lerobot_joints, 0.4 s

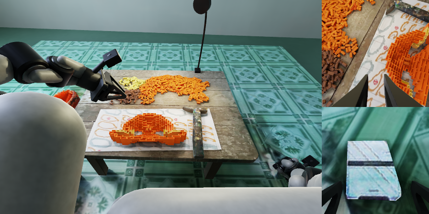R joints -6 19 29 -36 38 11 14, 361 -547 -306, 25 -52 -82, -90 -43 0, 89. L joints -23 98 -20 -134 57 19 -43, 456 188 132, 25 -66 -71, -93 -37 1, 20. Torso joints 66. Base. Camera 66 58 467, 70 1 -71, 0 -100 -1
{"right_j1.pos": -6.5, "right_j2.pos": 18.7, "right_j3.pos": 28.6, "right_j4.pos": -35.7, "right_j5.pos": 38.1, "right_j6.pos": 11.5, "right_j7.pos": 14.0, "right_grip.pos": 99, "left_j1.pos": -23.2, "left_j2.pos": 97.7, "left_j3.pos": -20.4, "left_j4.pos": -134.3, "left_j5.pos": 56.5, "left_j6.pos": 19.1, "left_j7.pos": -42.5, "left_grip.pos": 22, "t1.pos": 66.4, "forward.pos": 0.0, "left.pos": 0.0, "turn_left.pos": 0.0}

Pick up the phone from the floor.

{"right_j1.pos": -6.6, "right_j2.pos": 18.7, "right_j3.pos": 28.3, "right_j4.pos": -35.8, "right_j5.pos": 38.2, "right_j6.pos": 11.5, "right_j7.pos": 14.1, "right_grip.pos": 54, "left_j1.pos": -24.1, "left_j2.pos": 98.4, "left_j3.pos": -20.3, "left_j4.pos": -134.5, "left_j5.pos": 57.4, "left_j6.pos": 19.3, "left_j7.pos": -42.9, "left_grip.pos": 24, "t1.pos": 58.7, "forward.pos": -0.1, "left.pos": 0.1, "turn_left.pos": 0.0}
